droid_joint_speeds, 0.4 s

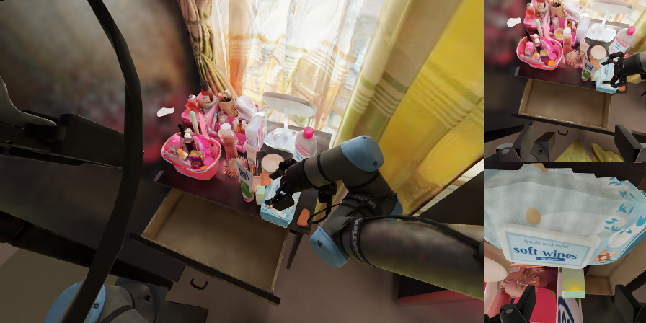R joints -38 -109 -129 4 112 -208, 381 46 89, 3 64 -77, -100 4 0, 87. L joints -113 -49 -94 -105 99 -20, 174 211 512, 42 -1 -91, -2 -100 0, 88. Camera 57 11 696, 56 18 -81, 18 -98 -10

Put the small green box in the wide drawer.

[0.02, -0.06, 0.02, 0.04, -0.01, 0.01, 0.52, 0.00, 0.00, 0.00, 0.00, 0.00, 0.00, 0.00]
